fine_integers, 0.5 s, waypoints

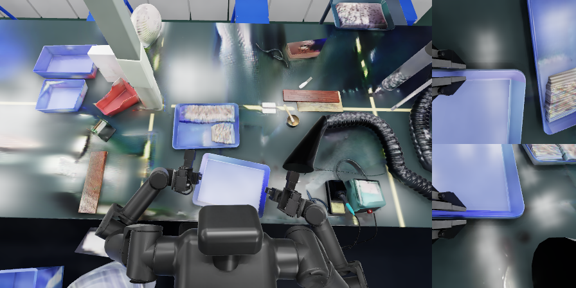R 261 -229 49, 40 28 -87, -18 -91 -38, 14. L 328 124 50, 30 -25 -92, -20 -96 20, 13. Camera 64 26 1211, 35 1 -94, 2 -100 0
26062,-22893,4924,-27196,3567,-5308,1436,32783,12445,5043,28585,-2470,4767,1328

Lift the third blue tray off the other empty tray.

26124,-22844,4952,-27202,3568,-5367,0,32782,12449,5031,28588,-2440,4751,0
